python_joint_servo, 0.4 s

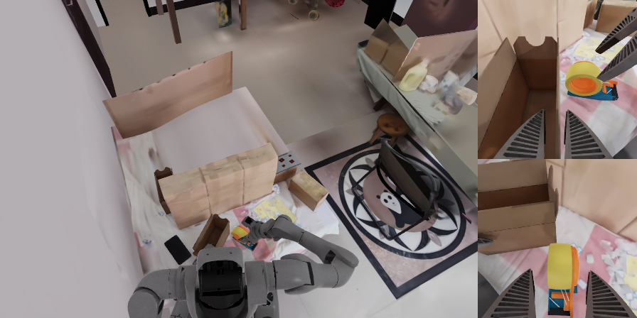R joints -47 -60 -36 -136 58 -65 -13, 340 -102 135, 29 34 -90, 76 -65 0, 87. L joints 107 4 15 -137 25 33 -18, 278 56 128, 63 -32 -71, -49 -87 -4, 33. Camera -174 -43 1602, 57 -3 -82, -7 -100 -1
right.servo_j([-0.824, -1.042, -0.623, -2.372, 1.012, -1.140, -0.218])
right.gripper.move(0.087)
left.servo_j([1.866, 0.078, 0.257, -2.385, 0.435, 0.578, -0.306])
left.gripper.move(0.033)

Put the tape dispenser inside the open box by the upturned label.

right.servo_j([-0.767, -0.951, -0.749, -2.246, 0.888, -1.081, -0.182])
right.gripper.move(0.081)
left.servo_j([1.839, 0.058, 0.308, -2.461, 0.448, 0.587, -0.305])
left.gripper.move(0.035)
